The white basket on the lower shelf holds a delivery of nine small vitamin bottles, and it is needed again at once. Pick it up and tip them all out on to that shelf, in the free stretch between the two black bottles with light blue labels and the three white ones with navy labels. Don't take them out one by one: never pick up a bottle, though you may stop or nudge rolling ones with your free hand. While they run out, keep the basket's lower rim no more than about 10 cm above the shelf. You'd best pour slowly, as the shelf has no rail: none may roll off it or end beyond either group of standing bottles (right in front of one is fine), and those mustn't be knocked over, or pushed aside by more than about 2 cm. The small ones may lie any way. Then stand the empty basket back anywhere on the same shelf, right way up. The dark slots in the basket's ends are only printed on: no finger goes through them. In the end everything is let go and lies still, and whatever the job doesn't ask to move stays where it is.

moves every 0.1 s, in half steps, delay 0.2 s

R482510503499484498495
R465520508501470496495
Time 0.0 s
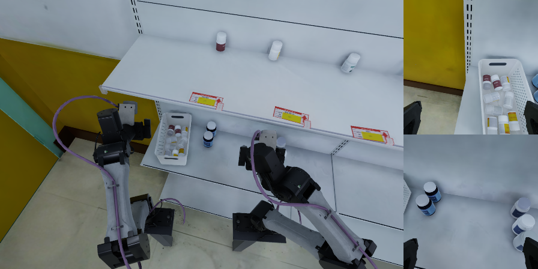C558 R549669334511556582599498488090 L445666364513550585599491490090

R449526510502456493492
R437522513505448495495
R430516515507444496493
R424514517507442496495
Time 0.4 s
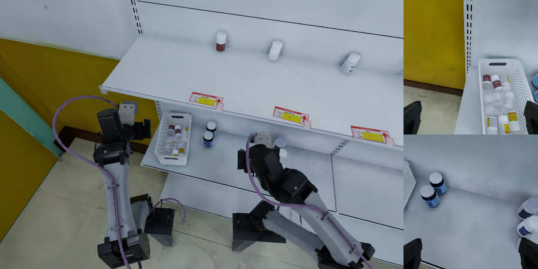C558 R546675335501559581600494504080 L445666364513550585599491490090

R419512516510438497492
R417510517510438497495
R417512515510438497493
R413512516510438497495
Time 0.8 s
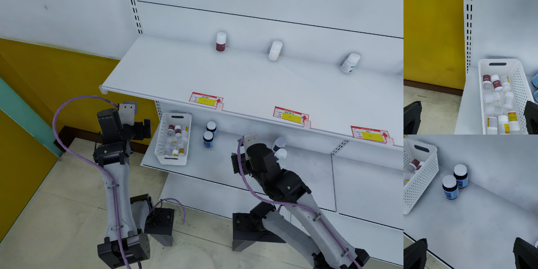C558 R538680337485560579596491526072 L445666364513550585599491490090

R411516516510438497492
R411516516510438497495
R409516517510438499492
R407514517511440501495
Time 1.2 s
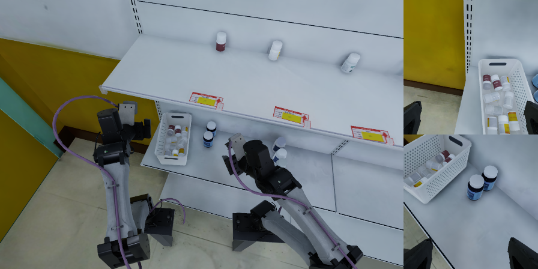C558 R529686339467562571585488551063 L445666364513550585599491490090

R405516518513440501492
R403516516513440501495
R401514517513442503493
R398514514513442503495
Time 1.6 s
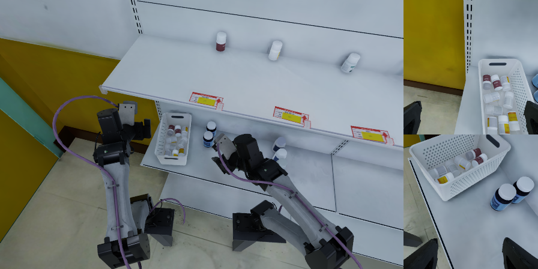C558 R518692342451564559568486572053 L445666364513550585599491490090

R420502510514454505500
R420496512514458506495
R415492515515458508495
R409494517512460507500
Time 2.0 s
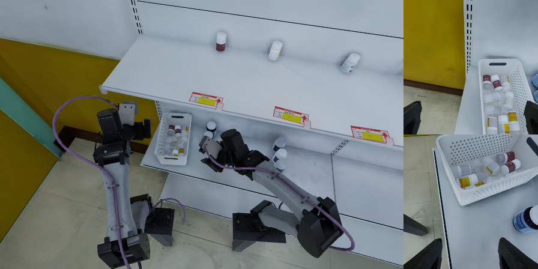C558 R507700344441567545549486586046 L445666364513550585599491490090

R406494520512462507500
R404490520513464509500
R403492523513464509500
R401498523511468509493
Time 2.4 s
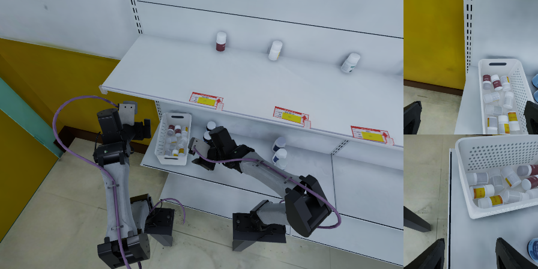C558 R496706347436569534533485593043 L445666364513550585599491490090

R404498520511472509493
R410496519511476509500
R431488513509482510500
R440486515509488510500
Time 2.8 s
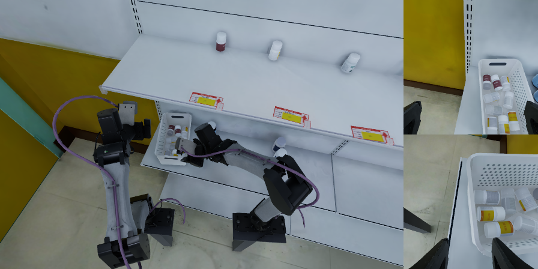C558 R483710350432569525520484597036 L445666364513550585599491490090

R445486513507490509500
R445488513507492509500
R451490511504494507500
R459488509504494507500
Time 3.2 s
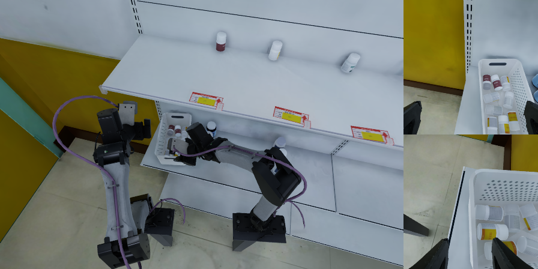C558 R476712352430568523515483597036 L445666364513550585599491490090

R463486510504496507500
R466486512504496507500
R468488511504498507500
R467490509504498505500
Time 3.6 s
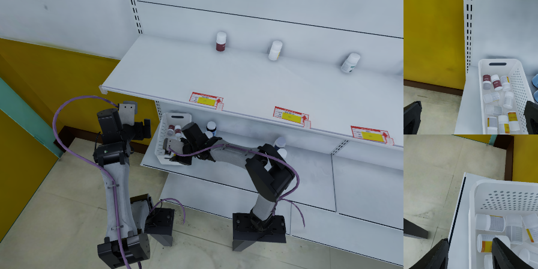C558 R472713353429567522513482598036 L445666364513550585599491490090

R469490509504498505500
R475486509504498505500
R482484509504500505500
R484484509504500505500
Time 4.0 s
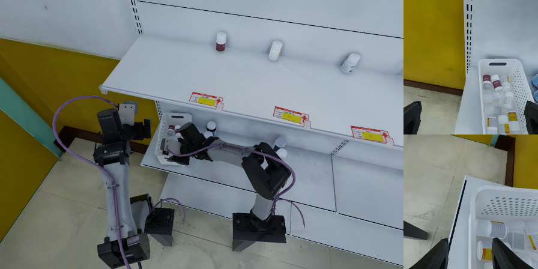C558 R469714353429567521512482598036 L445666364513550585599491490090

R484484509504500505500
R484484509504500505500
R487486506
R492494502
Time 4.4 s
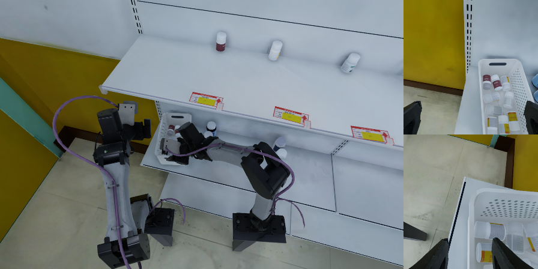C558 R468713354429567521512481598036 L445666364513550585599491490090

hold
hold
hold
hold
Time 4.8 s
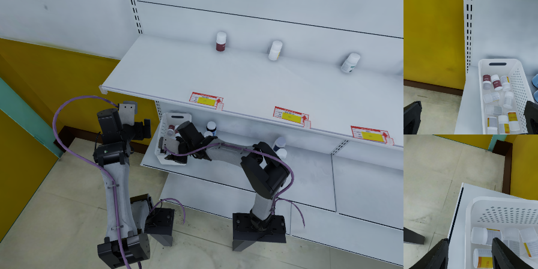C558 R467712354427565522512480597036 L445666364513550585599491490090

hold
R497518503
R495536504
R493548504
R493554504
R498548501
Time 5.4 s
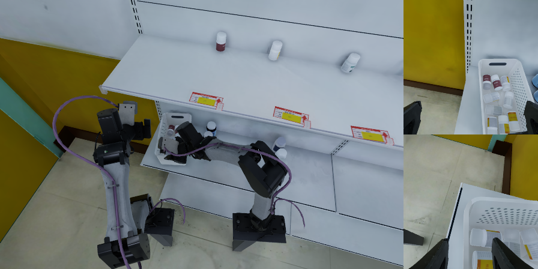C558 R465715355427565522512480597036 L445666364513550585599491490090

R499542498
R503528495498500499463
R505520495498500499463
R507516494498500499486
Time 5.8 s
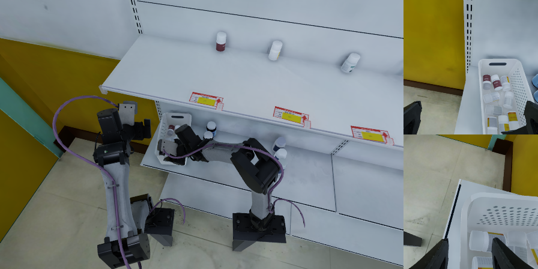C558 R464720356427565522512480597025 L445666364513550585599491490090

R509514493498500499495
R509514493498498499495
R509514493498498499495
R507492481
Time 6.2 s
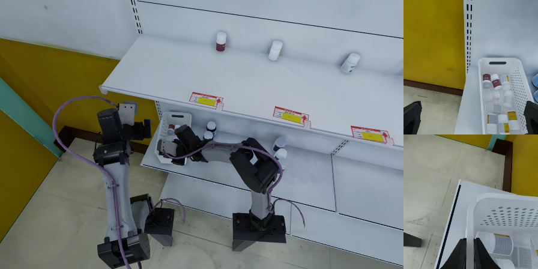C558 R464720356427565522512480597005 L445666364513550585599491490090

R504470470
R510444460
R512420453
R525394454
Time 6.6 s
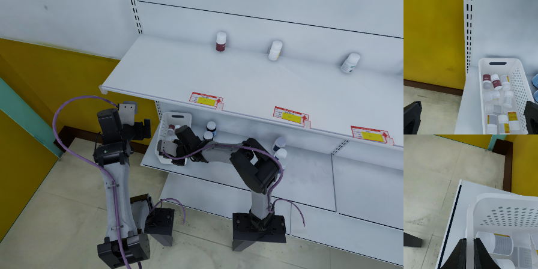C558 R464720355427565522512481597005 L445666364513550585599491490090

R533376462
R548360470510500508495
R557354472513500509495
R539382485515500508495
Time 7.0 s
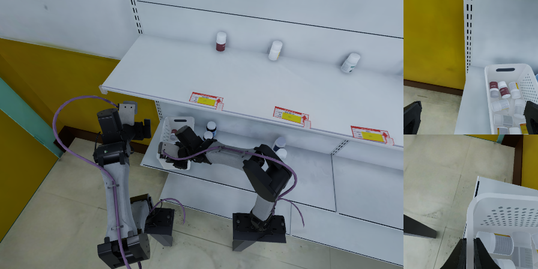C558 R469712346430570517511487599005 L445666364513550585599491490090

R520416497515498508495
R502442508513498509495
R495448514515498508495
R492444517516498512495
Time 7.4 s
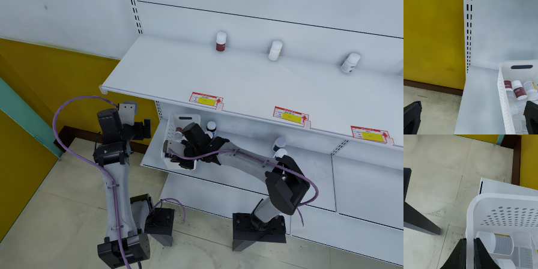C558 R475702342431570517512487598005 L445666364513550585599491490090

R490440517518498514495
R490442517518498514495
R491448513516496512495
R492462510513498509495
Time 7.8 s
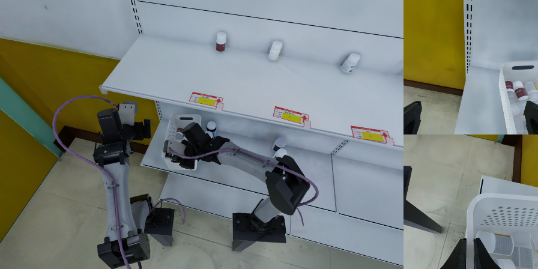C558 R475700342430569518512486598005 L445666364513550585599491490090

R494480508508498506495
R497496503
hold
R500504500
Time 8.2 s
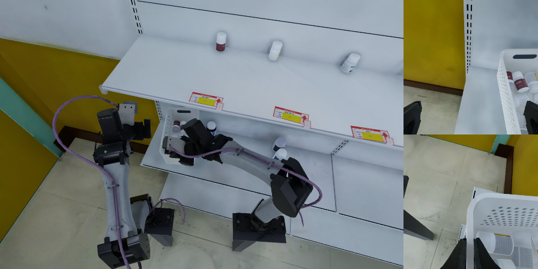C558 R474695344427565521511481598005 L445666364513550585599491490090

R499504498
R499504498
R499504498
R499506498
R499506498
R501506498
R501506498
R501506498
R521492494494512500495
R541478491492526500495
R561468487488538501495
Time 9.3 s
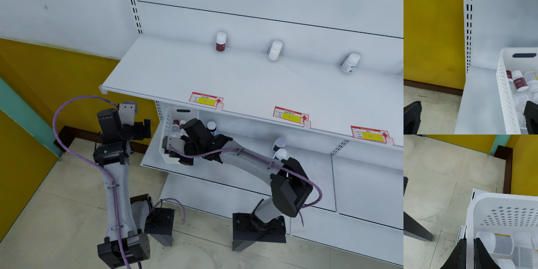C558 R474695344427565521512481597005 L445666364513550585599491490090

R574464490486546502495
R578472495482550501495
R581488500477554498495
R585498506475556499495
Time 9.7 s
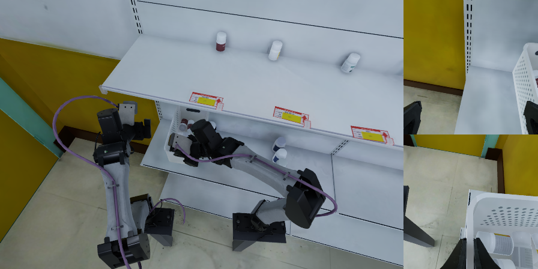C558 R480686341427561530525484595005 L445666364513550585599491490090

R585504508473556501495
R584504512473556507495
R583504516474554511495
R579506522473552516495
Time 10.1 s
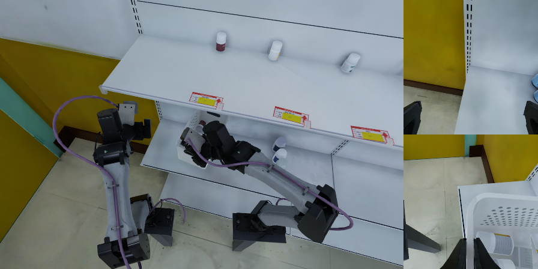C558 R491681341432560541547493588005 L445666364513550585599491490090

R573506523472550520495
R566508527470546525495
R562506529469542529495
R555502533467538532495
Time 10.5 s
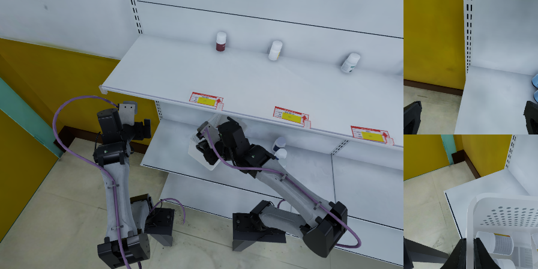C558 R502679344437558552567507574005 L445666364513550585599491490090

R549498534468534536495
R541492536468528540495
R540490539468524542495
R536488542467520544495
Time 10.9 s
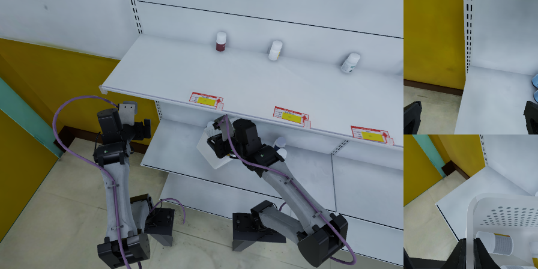C558 R511678350441556558579527555005 L445666364513550585599491490090

R533490545465518545495
R532490549463516547495
R533484551466514549495
R534476555470512550495
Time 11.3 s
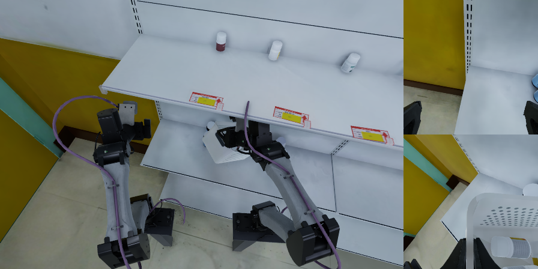C558 R520677358439553560579549537005 L445666364513550585599491490090

R534474557473510551495
R534480555475508551495
R535488551474506549495
R533494543475504546495
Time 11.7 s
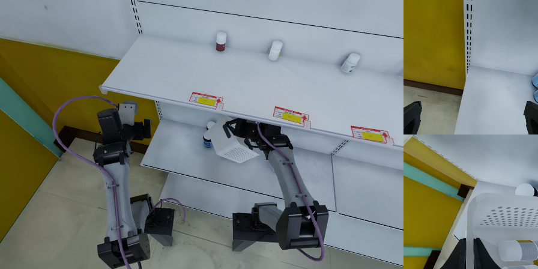C558 R528676367436548560570569520005 L445666364513550585599491490090

R531496537475504546495
R528496526477504544495
R525498516476504542495
R520502505476502540495
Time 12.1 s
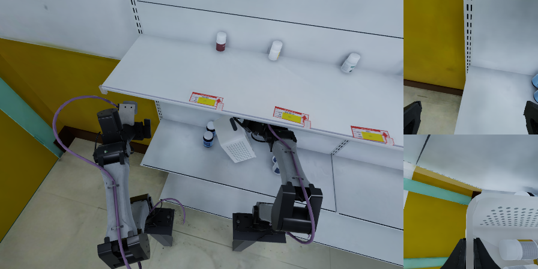C558 R536677375432541561556582508005 L445666364513550585599491490090

R520512497473502539495
R518520491471502537495
R517524487469502538495
R515522486469500538495
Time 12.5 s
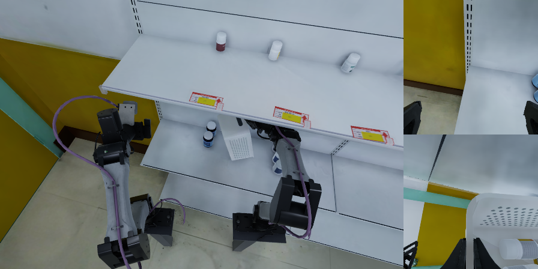C558 R542675378430533563545589503005 L445666364513550585599491490090

R514518484470500535495
R514518484472500535495
R512518484472500535495
R512520484473500537495
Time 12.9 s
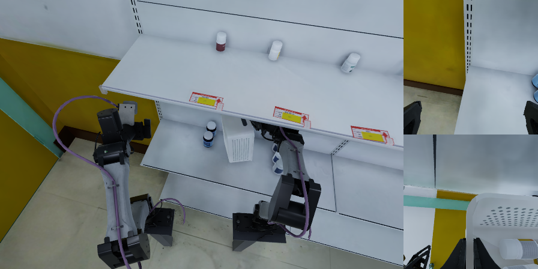C558 R547675378429529565535594497005 L445666364513550585599491490090

R513518486473500537495
R513518488475502536495
R513518488475504536495
R516518491475506538495
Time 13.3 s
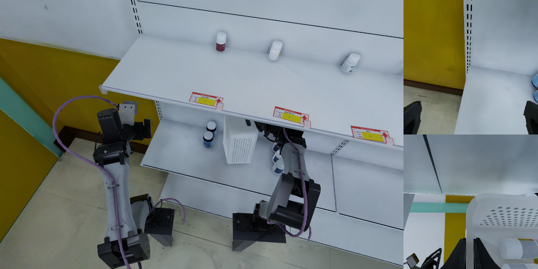C558 R551675377429524566525597492005 L445666364513550585599491490090

R519516493477506537495
R522512496481508536495
R525510499481510536495
R530514502482514538495
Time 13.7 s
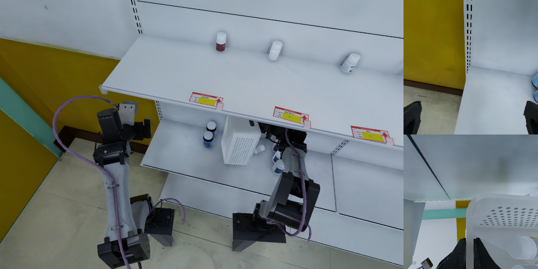C558 R555675376430518569513598489005 L445666364513550585599491490090

R535518505482518538495
R541520505482522540495
R545520506484526540495
R547518506486534541495
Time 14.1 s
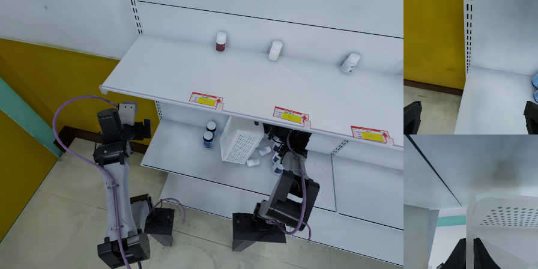C558 R559674376433509574501599489005 L445666364513550585599491490090

R547518506488538541495
R539518506491544542495
R532516504495548541495
R520514499499552540495
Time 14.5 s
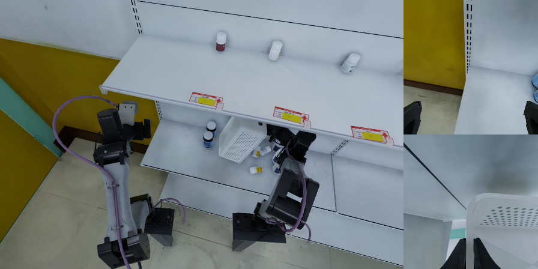C558 R564674375443501582487599490005 L445666364513550585599491490090

R512510492502554537495
R510512483505554534495
R516516477505552532495
R525520485500542529495
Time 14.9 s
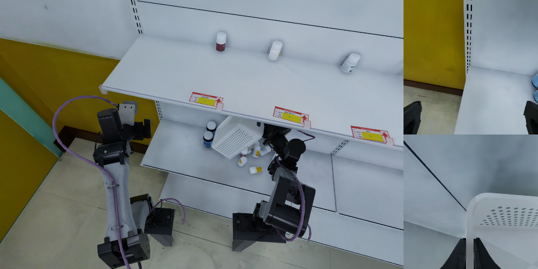C558 R562675373460492591475597498005 L445666364513550585599491490090

R530520488497536526495
R528520488496532524495
R519526484496526522495
R515530486493522521495
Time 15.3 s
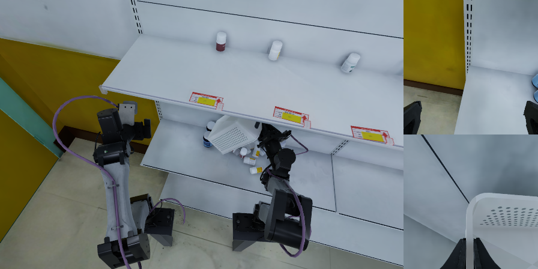C558 R562674370477484596469595508005 L445666364513550585599491490090

R517530487493520519495
R515528487493520519495
R515530487491518519495
R515534494488516518495
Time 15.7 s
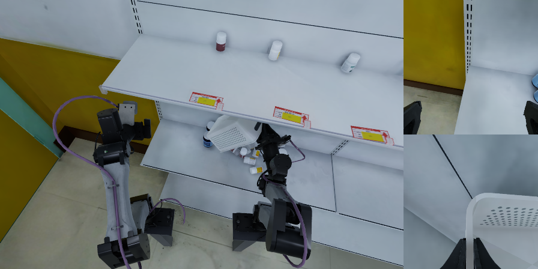C558 R561673367485480597467593514005 L445666364513550585599491490090

R516540500486512516495
R514546506483510515495
R513548509481506514495
R511546509483504513495
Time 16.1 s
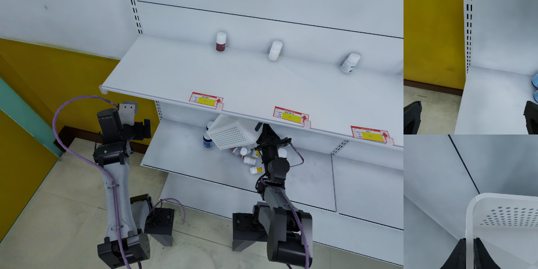C558 R562671364490476597466592520005 L445666364513550585599491490090

R509546510483504513495
R508540508484504511495
R505528505488502510495
R502512501495500505495
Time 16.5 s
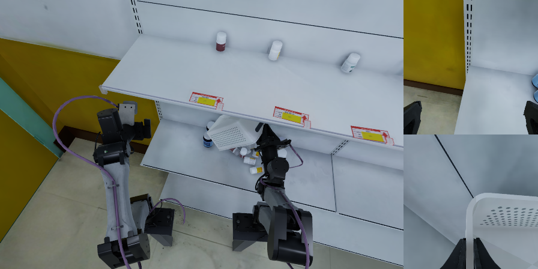C558 R563675365493480598463592516005 L445666364513550585599491490090

hold
hold
R498496499
R498496499
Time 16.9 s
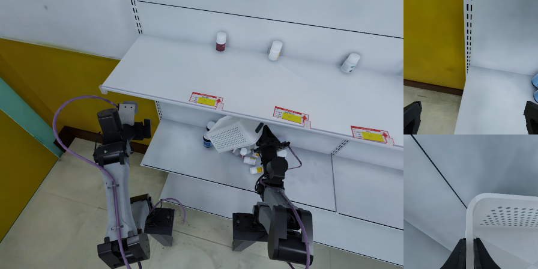C558 R563678366494484599460591513005 L445666364513550585599491490090

R498496499
R498494501
R498494501
R498494501
R498494499
R499494498
hold
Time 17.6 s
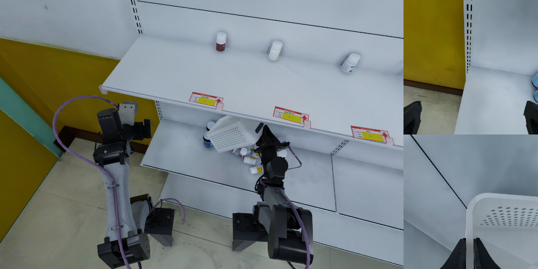C558 R563678366494484598460591513005 L445666364513550585599491490090

hold
R478472496508494485495
R458450491515486473495
R438430486523482463495
R430422488525480456495
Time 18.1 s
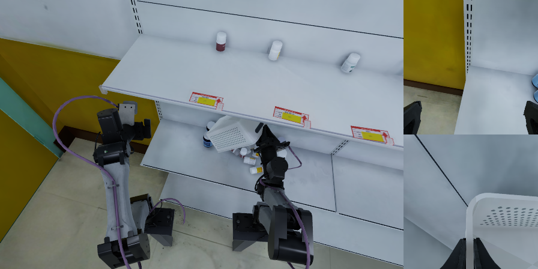C558 R562676365493482598462591514005 L445666364513550585599491490090

R426420489525480454495
R426424489524480452495
R424432488522482450495
R422442486522482450495
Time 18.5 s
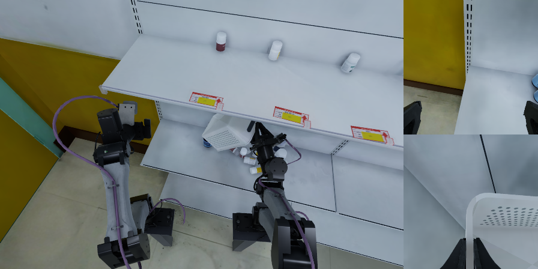C558 R551665362477471593477594524005 L445666364513550585599491490090

R420452487521484449495
R421458484521484449495
R421462484523486448495
R420464483523486448495
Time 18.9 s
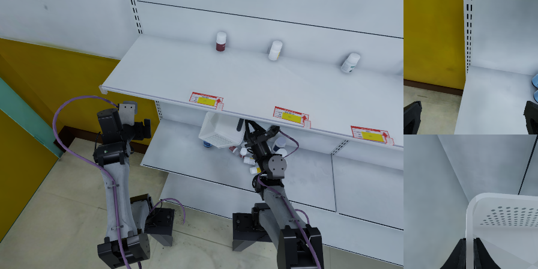C558 R538656358457466584497593536005 L445666364513550585599491490090

R418470481525486447495
R420478481525488447495
R420486483524488446495
R423492484524488446495
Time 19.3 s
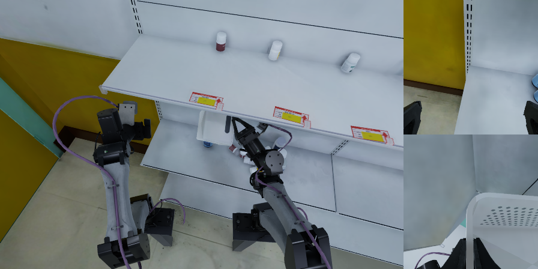C558 R527651355443467575511587547005 L445666364513550585599491490090

R423500484526488445495
R422508486526488445495
R420520487526488445495
R422524488526488445495
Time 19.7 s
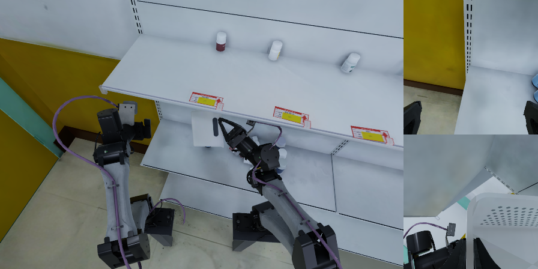C558 R515650351430472565526576560005 L445666364513550585599491490090

R425528490527488447495
R428532489529488446495
R429538491529486446495
R431544490531486446495
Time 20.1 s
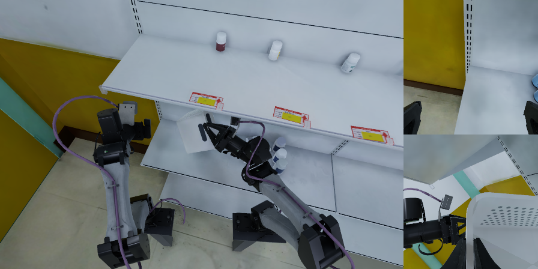C558 R503653348419483556536561571005 L445666364513550585599491490090

R431552492531486446495
R433558491531486446495
R436564495531486446495
R439566498531486448495
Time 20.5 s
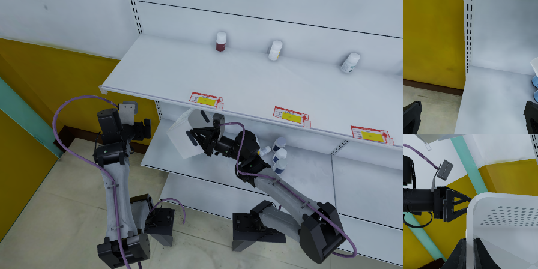C558 R491662346411500546542540582005 L445666364513550585599491490090

R442570501531486448495
R445574505531488448495
R465554508524492460495
R469556509525492462495
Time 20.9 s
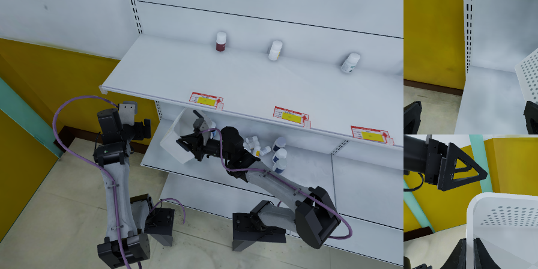C558 R483672345409515538541522588005 L445666364513550585599491490090

R468560511522492461495
R468552511521492465495
R466560512518492462495
R469566515518492462495
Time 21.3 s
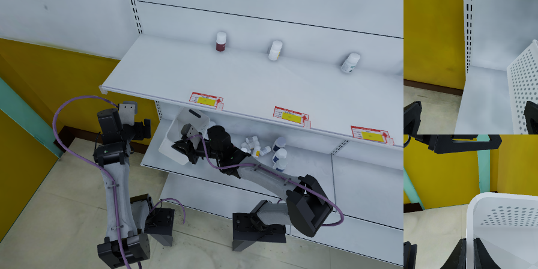C558 R477682346411528535539507592005 L445666364513550585599491490090

R471560514515492465495
R469568517515492463495
R467572517512494461495
R469562517511494466495
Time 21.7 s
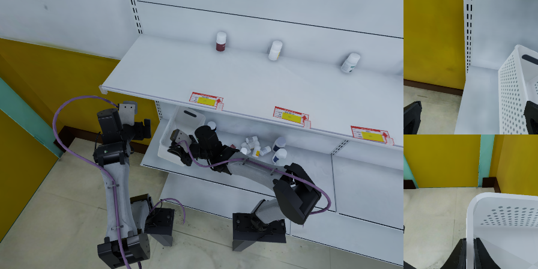C558 R472692347415541533535496594005 L445666364513550585599491490090

R468564519509496464495
R465566524507498465495
R471550523507498471495
R475556521505500472495
